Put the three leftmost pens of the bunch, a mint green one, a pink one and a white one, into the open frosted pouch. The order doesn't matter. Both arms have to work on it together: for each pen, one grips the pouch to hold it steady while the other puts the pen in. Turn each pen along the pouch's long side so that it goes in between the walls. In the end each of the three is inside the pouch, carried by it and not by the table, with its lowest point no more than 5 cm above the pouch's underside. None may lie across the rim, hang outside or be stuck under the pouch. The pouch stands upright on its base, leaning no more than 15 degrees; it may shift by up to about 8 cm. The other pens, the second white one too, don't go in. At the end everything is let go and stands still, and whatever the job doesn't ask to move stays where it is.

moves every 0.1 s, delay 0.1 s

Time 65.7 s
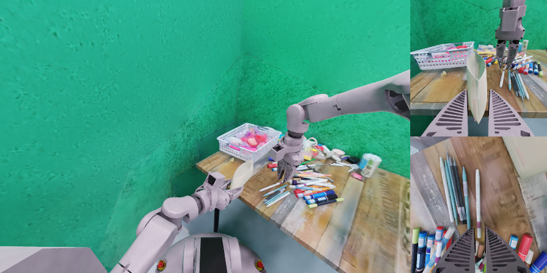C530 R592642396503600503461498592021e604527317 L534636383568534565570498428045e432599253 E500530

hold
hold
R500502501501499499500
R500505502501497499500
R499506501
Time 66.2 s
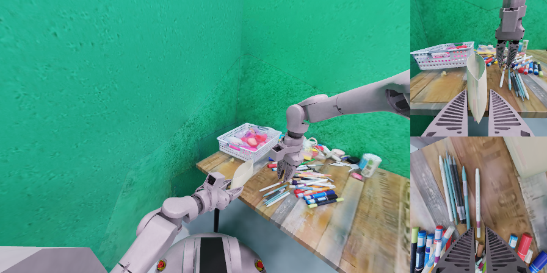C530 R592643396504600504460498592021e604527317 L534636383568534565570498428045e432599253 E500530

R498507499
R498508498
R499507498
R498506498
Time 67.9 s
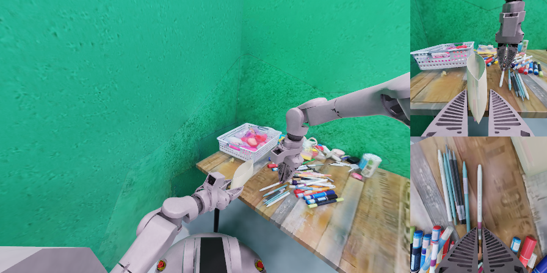C530 R593646396504600503459498591007e603529317 L534636383568534565570498428045e432599253 E500530

R497500501500501500494
R497494500
R498488500
R499478502
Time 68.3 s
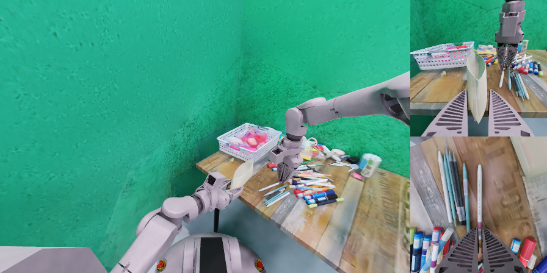C530 R592644396504600503459499591007e604528317 L534636383568534565570498428045e432599253 E500530

R500472502
R500480502
R501491502
R501498501
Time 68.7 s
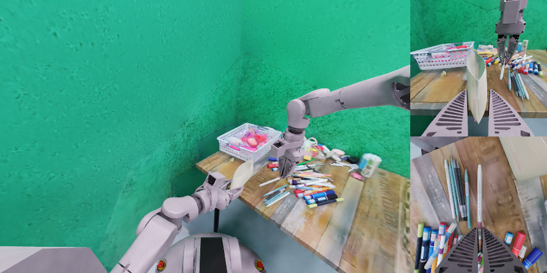C530 R592637396504600504459498591007e605524316 L534636383568534565570498428045e432599253 E500530

hold
hold
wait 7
R498485504502495500494
R496470508504491500494
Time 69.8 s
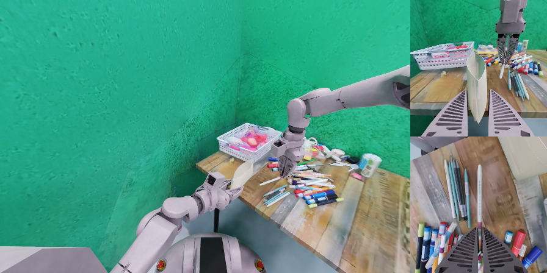C530 R592635396504600504458498591007e607521315 L534636383568534565570498428045e432599253 E500530

R492455513512488499494
R491448514518487499494
R485445513521488501494
R482447512522489501494
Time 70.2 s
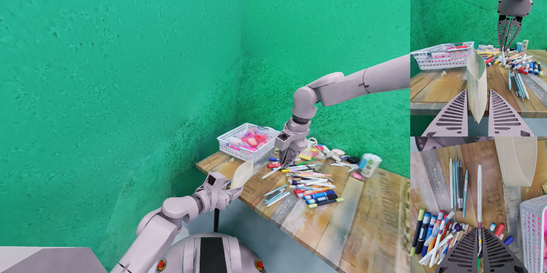C530 R589618401503597526442481579007e616511306 L534636383568534565570498428045e432599253 E500530

R473454511522488502494
R466459511522487503494e524502464
R461470508521486503494e520511469
R458479506520486503494
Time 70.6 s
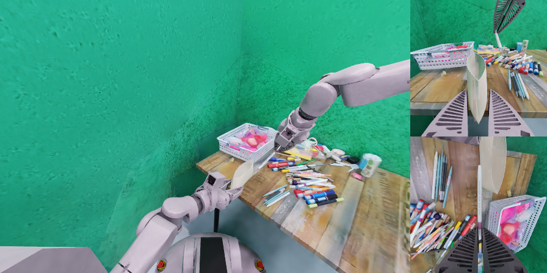C530 R577602405494584554430458557007e626508292 L534636383568534565570498428045e432599253 E500530

R456486503519486502494
R454489502519486501494
R458499496519487498494
R463510489520490496494
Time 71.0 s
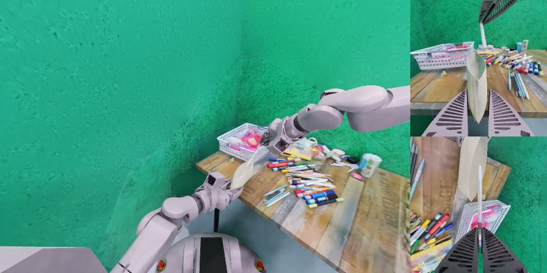C530 R561597407482565574421446528007e629513287 L534636383568534565570498428045e432599253 E500530

R471519482520492495494
R476525478520492494494
R480530478516493494494e493535514
R482534477513493495494e492541513
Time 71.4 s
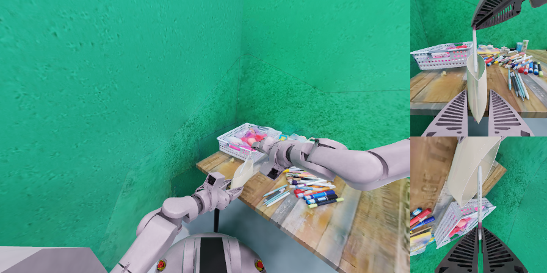C530 R551602401477541588414449502007e628522290 L534636383568534565570498428045e432599253 E500530

R491538482507496497494
R493537485503498498494
R492523492e497527498
R493515495e501522491
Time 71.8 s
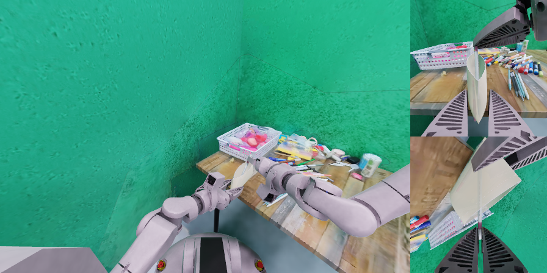C530 R548612397475533591412452494007e625533294 L534636383568534565570498428045e432599253 E500530

R501514494499500500515
R499507496499499500515
R497501499500499500513
R497500500
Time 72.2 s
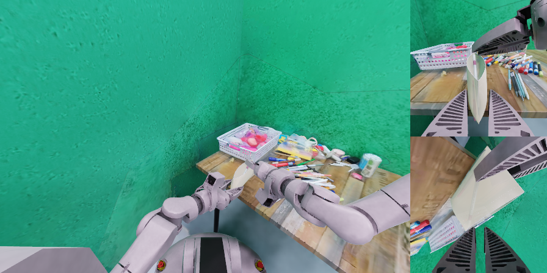C530 R549616396475535590412452495020e625537292 L534636383568534565570498428045e432599253 E500530

R497499500
R496499500
R497499500
R498500499
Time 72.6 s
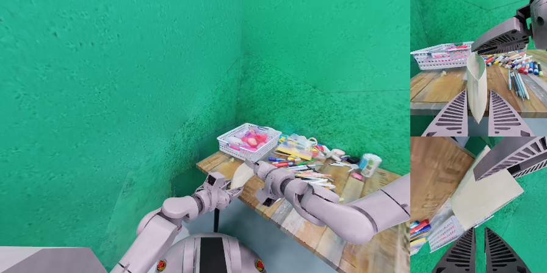C530 R548615396475534591412452494020e625537292 L534636383568534565570498428045e432599253 E500530

R498501499
hold
hold
hold
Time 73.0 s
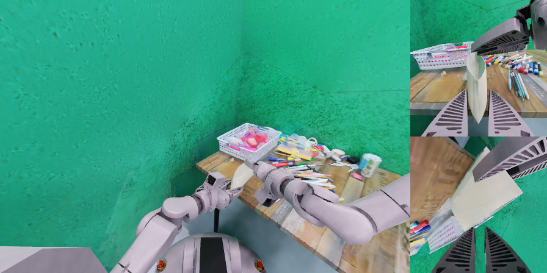C530 R548616396475535590412452494020e626537291 L534636383568534565570498428045e432599253 E500530

hold
R503496495
R506493490
R512491486 L500500500500500500535
R513488485e514496469 L500500500500500500535
R512488487e513498468 L500500500500500500519
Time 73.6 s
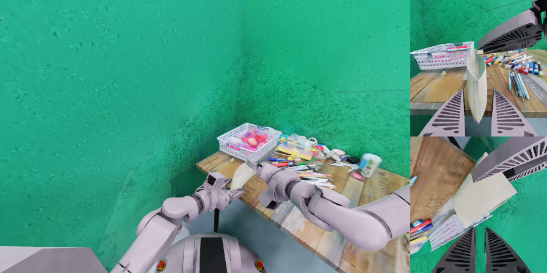C530 R550612390474534590412453493020e628535286 L534636383568534565570498428076e431599253 E500530

R513491488
R510493491 L496498497500500500506
R507494495 L493496493500500500506
R503495497 L487495486
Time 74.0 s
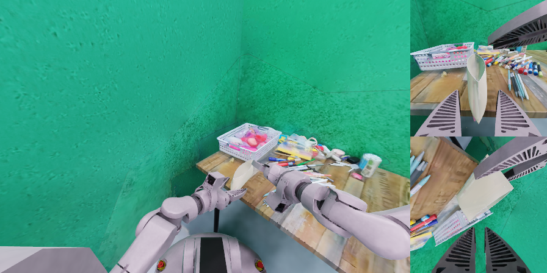C530 R554610387475535590412453494020e632534277 L533635382568533565570499428083e430599251 E500530

R502497497 L483494481
R501499498 L483495481
L486496483
Re501503494 L491498488
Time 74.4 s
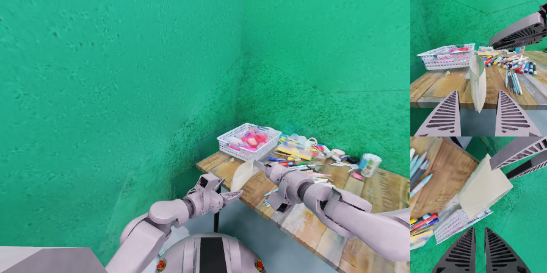C530 R554609386475535591412453494020e632534275 L527631375568533565570499428083e426598245 E500530

Re501503494 L495500492
R500502498 L497501496
L499501498
hold
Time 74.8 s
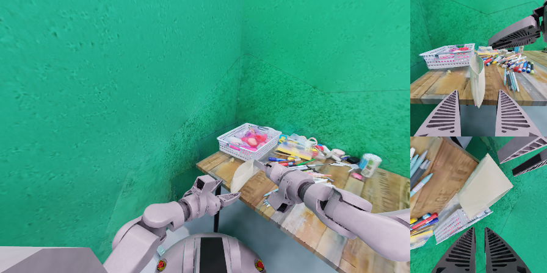C530 R554609386475534591412453494020e632534274 L525631374568533565570499428083e425597243 E500530

hold
hold
hold
hold
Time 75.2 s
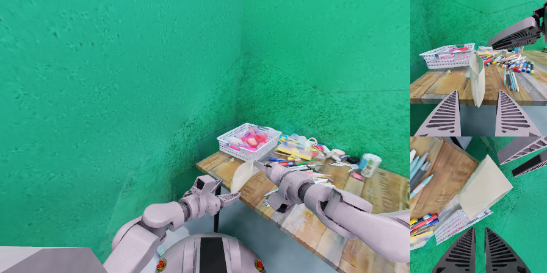C530 R554609386475535590412452494020e632534274 L525631373568533565570498428083e425597242 E500530

R499498501
hold
hold
hold
hold
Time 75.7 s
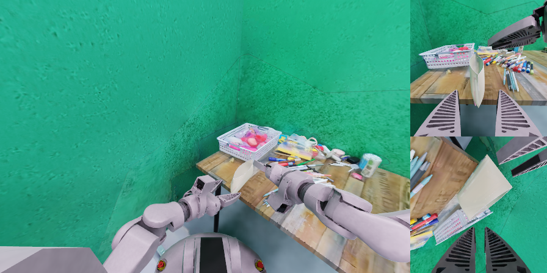C530 R554609386475535590412452494020e632534274 L525631373568534565570498428083e425597242 E500530

hold
hold
hold
hold
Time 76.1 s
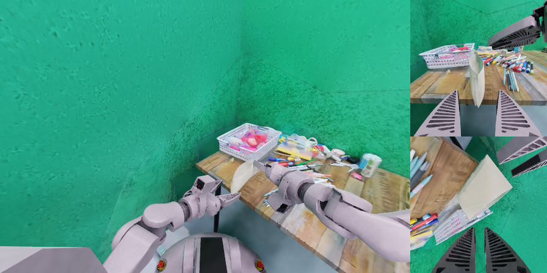C530 R554609386475535590412452494020e632534274 L525631373568534565570498428083e425597242 E500530

hold
hold
hold
hold
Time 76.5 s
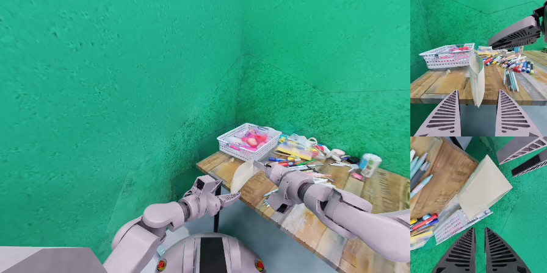C530 R554609386475535590412452494020e632534274 L525631373568534565570498428083e425597242 E500530

hold
hold
